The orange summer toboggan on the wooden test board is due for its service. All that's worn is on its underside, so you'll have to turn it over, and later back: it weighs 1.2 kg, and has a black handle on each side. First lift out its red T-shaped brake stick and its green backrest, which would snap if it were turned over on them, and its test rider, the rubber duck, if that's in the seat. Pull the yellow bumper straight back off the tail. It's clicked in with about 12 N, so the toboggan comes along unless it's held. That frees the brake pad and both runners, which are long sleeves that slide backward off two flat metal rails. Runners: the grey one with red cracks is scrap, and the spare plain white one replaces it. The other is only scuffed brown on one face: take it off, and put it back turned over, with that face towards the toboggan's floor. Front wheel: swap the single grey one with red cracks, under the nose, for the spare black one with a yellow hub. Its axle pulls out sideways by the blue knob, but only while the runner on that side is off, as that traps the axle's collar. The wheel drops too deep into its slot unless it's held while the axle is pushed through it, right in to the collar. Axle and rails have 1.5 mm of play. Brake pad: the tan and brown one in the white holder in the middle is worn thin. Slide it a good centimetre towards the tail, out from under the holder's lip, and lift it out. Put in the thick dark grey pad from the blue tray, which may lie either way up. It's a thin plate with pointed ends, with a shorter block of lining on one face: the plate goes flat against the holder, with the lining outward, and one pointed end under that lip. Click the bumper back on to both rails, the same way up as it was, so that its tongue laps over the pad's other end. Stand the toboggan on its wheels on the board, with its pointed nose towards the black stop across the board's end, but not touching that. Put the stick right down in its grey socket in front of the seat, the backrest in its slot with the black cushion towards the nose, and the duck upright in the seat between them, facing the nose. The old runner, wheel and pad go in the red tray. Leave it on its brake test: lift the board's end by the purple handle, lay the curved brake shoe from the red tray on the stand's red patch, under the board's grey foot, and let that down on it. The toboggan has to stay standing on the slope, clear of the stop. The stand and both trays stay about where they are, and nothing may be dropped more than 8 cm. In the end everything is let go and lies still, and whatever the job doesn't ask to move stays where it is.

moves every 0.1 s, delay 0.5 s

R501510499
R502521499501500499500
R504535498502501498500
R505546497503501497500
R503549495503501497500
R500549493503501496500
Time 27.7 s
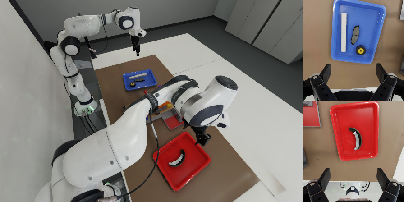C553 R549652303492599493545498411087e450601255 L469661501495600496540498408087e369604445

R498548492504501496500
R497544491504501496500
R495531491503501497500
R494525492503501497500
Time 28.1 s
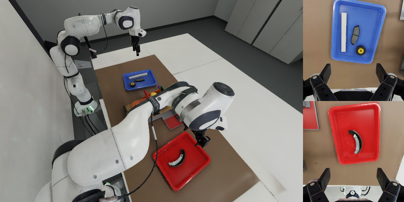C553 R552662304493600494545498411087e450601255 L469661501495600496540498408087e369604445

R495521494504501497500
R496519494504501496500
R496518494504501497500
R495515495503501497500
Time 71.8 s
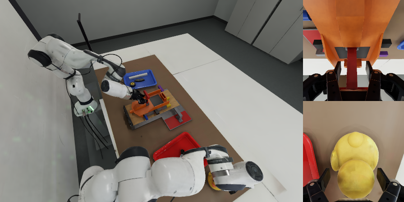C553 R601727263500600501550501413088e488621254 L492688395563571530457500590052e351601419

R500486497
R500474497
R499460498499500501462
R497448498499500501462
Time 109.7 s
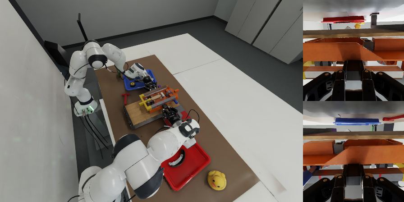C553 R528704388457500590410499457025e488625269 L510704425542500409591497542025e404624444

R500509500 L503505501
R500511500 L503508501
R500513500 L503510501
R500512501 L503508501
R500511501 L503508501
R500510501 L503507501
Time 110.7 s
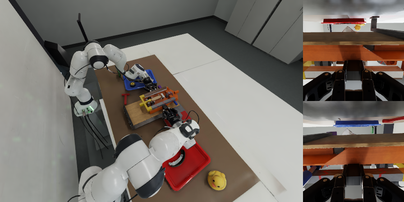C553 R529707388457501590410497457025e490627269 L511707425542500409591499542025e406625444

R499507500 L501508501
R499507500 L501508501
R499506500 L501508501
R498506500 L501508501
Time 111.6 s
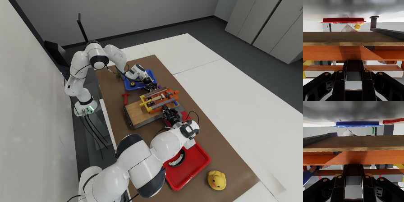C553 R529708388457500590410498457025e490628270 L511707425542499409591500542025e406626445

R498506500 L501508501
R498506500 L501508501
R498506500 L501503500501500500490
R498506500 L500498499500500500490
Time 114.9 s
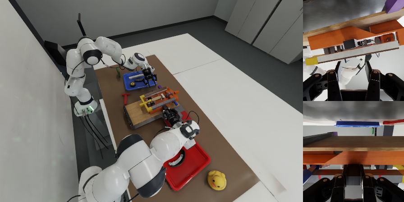C553 R529708388457500590410501457025e490628270 L506696433531526409594477525050e396617444

R498506501 L475494477523516495500
R498506501 L474494477522517495500
R499506501 L475494477522517496500
R499506500 L476493478521518496500
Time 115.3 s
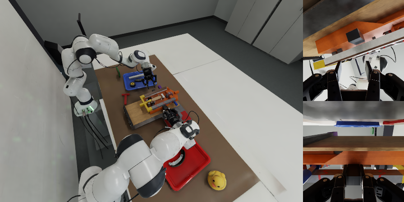C553 R529708388457500590410501457025e490628270 L503694425521545413595468506050e390612440

R498506501 L477493479521518497500
R498506501 L479492480520518498500
R499506500 L481492480520518499500
R499506501 L482492481520518499500
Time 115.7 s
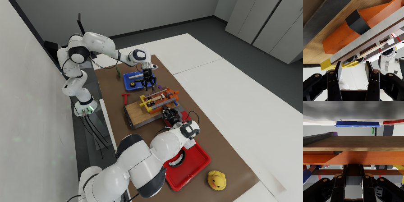C553 R529708388457500590410501457025e490628270 L499692417510562423592464483050e384609437

R498506501 L482492481520518500500
R498506501 L481491481520519501500
R499506500 L480490482519520502500
R499506500 L481490483519520503500
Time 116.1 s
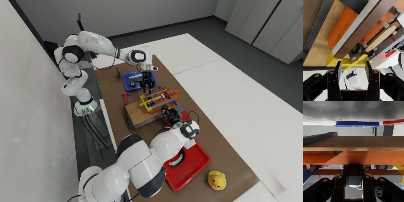C553 R529708388457500590410501457025e490628270 L494691408499576435584465459050e381607434

R498506501 L482491485519520503500
R498506501 L485493486519520504500
R499506500 L488496487518519505500
R499506500 L494499494514513504500
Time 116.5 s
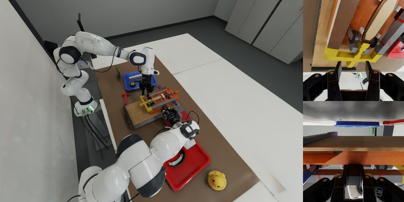C553 R529708388457500590410501457025e490628270 L490690400489586450573473437050e380607431

R498506501 L497504497513511504500
R498506501 L498508501512509503500
R498506501 L497508503511509503500
R499506500 L498509505509506502500
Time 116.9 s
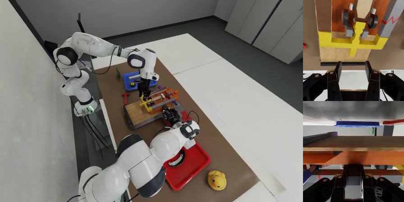C553 R529708388457500590410501457025e490628270 L484686392479592467557484419050e380607428

R499506500 L499509508507504501500
R498506501 L500509511505502501500
R498506501 L500509512505502501500
R498506501 L501510512504502500500
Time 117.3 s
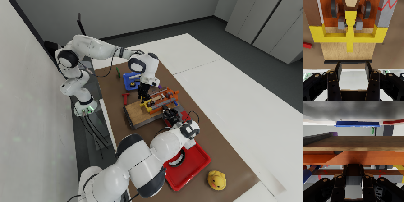C553 R529708388457500590410501457025e490628270 L482687387473594478547493412050e383609424

R499506500 L501509512504502500500
R499506500 L501507512504501499500
R499506501 L501505512504501499500
R498506501 L500503512504501499500
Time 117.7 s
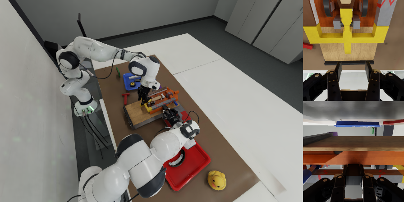C553 R529708388457500590410501457025e490628270 L481690386471594482544496410050e385610423

R499506501 L500502512504501499500
R499506501 L500502512504501499500
R498506501 L500502512504501499500
R498506501 L500502512504501499500
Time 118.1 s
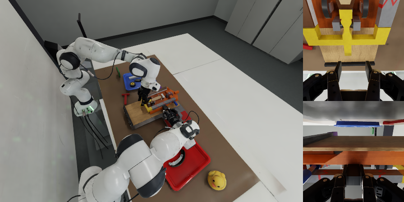C553 R529708388457500590410501457025e490628270 L481692386470594482544497410050e386610422

R499506501 L500502512504501499500
R499506500 L500502510503501499500
R498506501 L499501507
R498506501 L499501505
R498506501 L498501504
R499506500 L498500503
R499506501 L498500503
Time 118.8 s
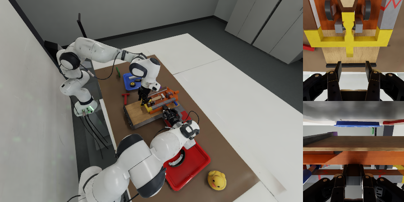C553 R529708388457500590410501457025e490628270 L482692387470594484543499410050e386610422

R498506501 L498500503
R499506501 L498500503
R499506501 L498500503
R499506500 L498500503
R499506501 L498500503
R499506501 L498500502
R499506501 L498499501
R498506501 L498499500
R499506501 L498498499
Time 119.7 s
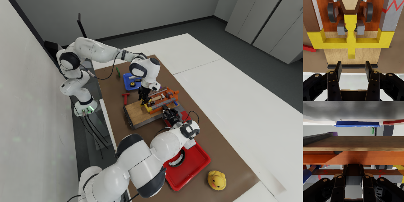C553 R529708388457500590410501457025e490628270 L482693388471595486543499410050e386610422

R499506500 L498498499
R499506501 L498505499
R498506501 L498511499
R499506501 L498516499
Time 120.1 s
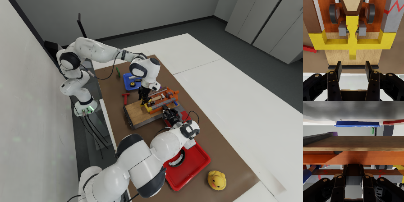C553 R529708388457500590410501457025e490628270 L482693389471595486543499410050e386610423

R499506501 L498517499
R499506501 L499515498
R499506501 L499512497
R499506501 L500510496
R499506500 L501510496
R499506501 L501510496
R498506501 L501511495
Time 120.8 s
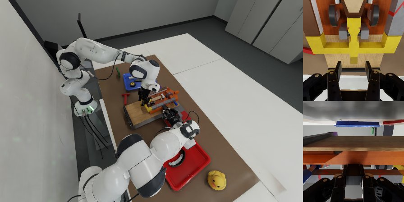C553 R529708388457500590410501457025e490628270 L481698389471595486543499410050e386610423

R499506500 L501508495
R499506501 L502506495
R498506501 L502504494
R499506501 L502502494
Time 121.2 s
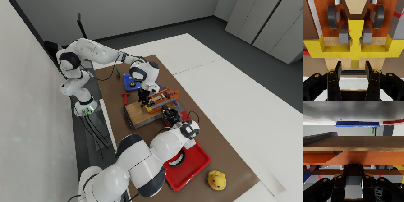C553 R529708388457500590410501457025e490628270 L481700390471595486543499410050e386610423

R499506501 L502502494
R499506501 L502502494
R498506501 L503502495
R498506501 L503502495
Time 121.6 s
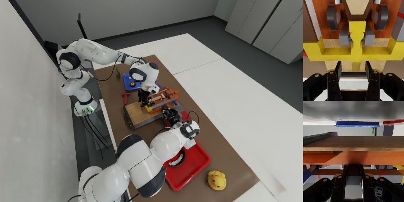C553 R529708388457500590410501457025e490628270 L481702390471595486543499410050e386610423

R499506501 L503502495
R498506501 L503502496
R499506501 L503502496
R499506501 L503502496
R498506501 L503502497
R499506501 L503502498
R499506501 L503501499
R499506501 L503499499
R498506501 L503498499
R499506501 L502498499
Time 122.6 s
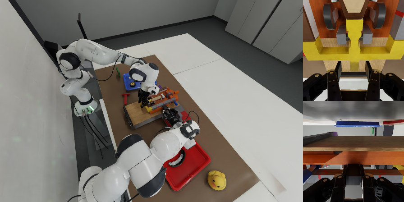C553 R529708388457500590410501457025e490628270 L481702389471595486542499409050e386610422

R499506501 L502498499
R498506501 L501498499
R499506501 L501498499
R499506500 L501498499
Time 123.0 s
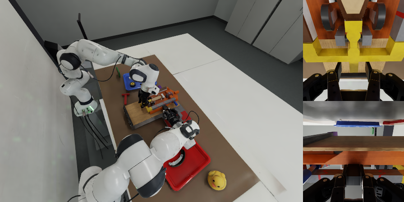C553 R529708388457500590410501457025e490628270 L481703389471595486542500409050e386611422

R499506501 L501498499
R499506501 L501498499
R499506501
R499506501
R499506501
R499506501
R498506501
R499506501
R499506501
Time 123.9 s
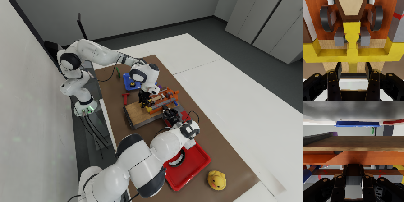C553 R529708388457500590410501457025e490628270 L482703389472595486542499409050e386611422

R499506501
R498506501
R498506501
R499506501 L500500500500500501460
R499506501 L500500500500500501460
R499506501 L500500500500500500460
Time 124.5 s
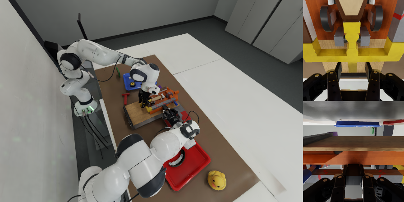C553 R529708388457500590410501457025e490628270 L482702389471595486543499410050e387611422

R498506501 L501501500500500500468
R499506501 L500501500500500500483
R499506501 L500501500500500500483
R499506501 L500501500500500500483
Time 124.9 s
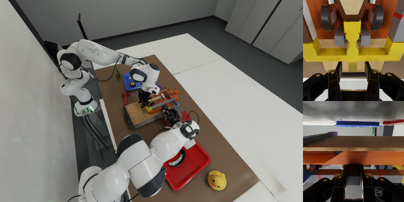C553 R529708388457500590410501457025e490628270 L481702389471594486543499410039e387611422

R499506501
R498506501
R499506501
R499506501
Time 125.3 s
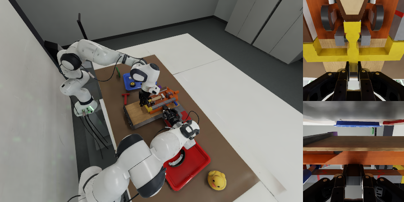C553 R529708388457500590410501457025e490628270 L481702389470594485543499410017e387611422

R499506501 L500498500499500502490
R500506502499501502490 L499496499498500504490
R504506503499503502490 L495496497498500505490
R508506505499506502490 L490496495498501506490
R510506506499506502490 L486497494498501505490
R512506507499507502490 L482497492498501504490
R512506507499507501490 L478497490498501504490
R512506507498507501490 L473497488498501504490
R509506506498506501490 L468498485499501503490
R507506505498505501490 L464498483
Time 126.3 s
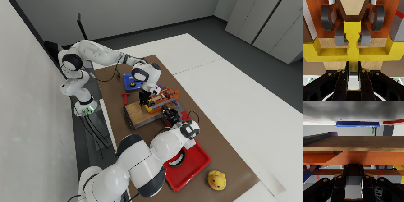C553 R529708388457500590410501457025e490628270 L481702388467593484544500410017e389612422

R505506504498504501490 L460498481499502502490
R505506504498503501490 L461498482
R504506503498503502490 L459498482499502501490
R503506502498502502490 L459497482
R502506502498502502490 L458498483500502501490
R500506501498501502490 L463497486
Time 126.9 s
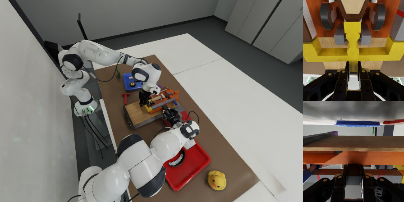C553 R529708388457499590410501457025e491628270 L481702388467593484544500410017e388612422

R499506500 L472497491501501497490
R499506500 L481497498501500496490
R499506500 L486497502501500496490
R499506500 L489496504501500496490
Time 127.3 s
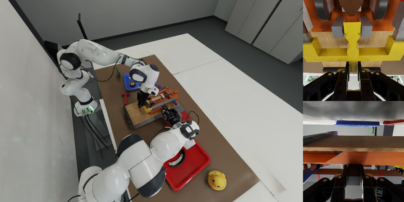C553 R529708388457499590410502457025e491628270 L476702385466592483544500410017e386611422

R499506500 L491496504501501496490
R499506500 L492497504501501496490
R499506500 L492497504501501497490
R499506500 L492497504501501497490
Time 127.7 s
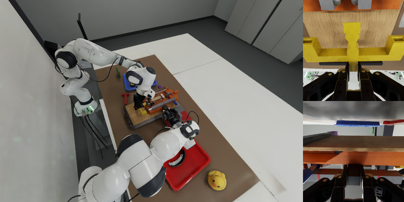C553 R529708388457499590410502457025e491628270 L470702381464592483543500410016e383609423

R499506500 L492497504501501497490
R499506500 L492497504501501497490
R499506500 L492497504501501497490
R499506500 L492497504501501497490
R499506500 L493498504501501497490
R499506500 L495499504
R499506500 L497500504
R499506500 L499501504
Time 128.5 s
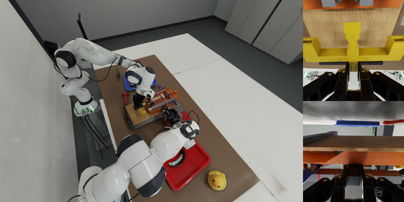C553 R529708388457499590410502457025e491628270 L470702381465592483543500410016e381608423

R499506500 L500502504
R499506500 L501502503
R499506500 L501502503
R499506500 L501501503
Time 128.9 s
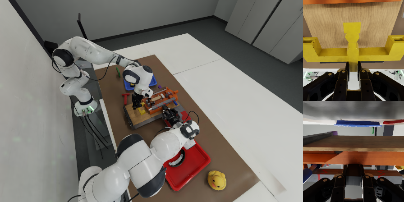C553 R529708388457499590410502457025e491628270 L468701381467593483543498410016e379607424

R499506500 L501501503
R499506500 L501501503
R499506500 L501501503
R499506500 L501501503
R499506500 L501501503
R499506500 L501501502
R499506500
R499506500
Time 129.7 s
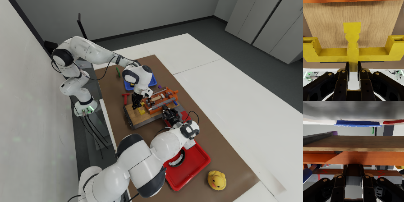C553 R529708388457499590410502457025e491628270 L467701381467593483543498410016e378606425

R499506500
R499506500
R499506500
R499506500 L495506496500501502490
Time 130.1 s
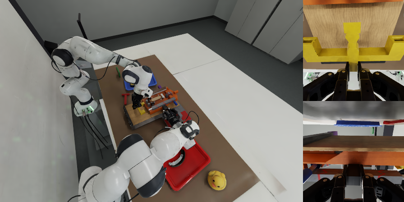C553 R529708388457499590410502457025e491628270 L468701382468593484542499409016e378606424

R499506500 L491513492499502503490
R499506500 L491512492499502503490
R499506500 L493516493499501502490
R499506500 L496517493498501502490
R499506500 L498518494
R499506500 L499516494
